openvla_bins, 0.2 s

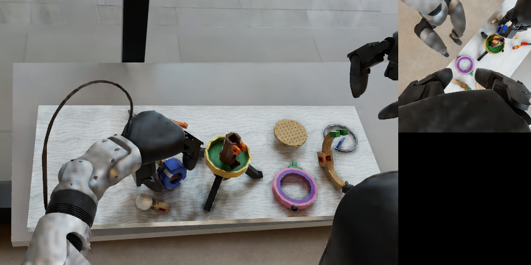R 231 -41 696, -50 71 49, -70 -67 24, 33, tips -21 78 124, -19 118 116, -53 60 56. L -41 68 832, 18 61 77, 79 -55 25, 46, tips 4 55 129, 5 110 133, 42 40 58. Camera 780, 14 -61 -78

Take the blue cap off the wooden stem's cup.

128 128 128 128 128 128 102 128 128 128 128 128 128 128 128 128 129 123 121 128 128 128 0 128 128 128 128 128 128 128 128 128
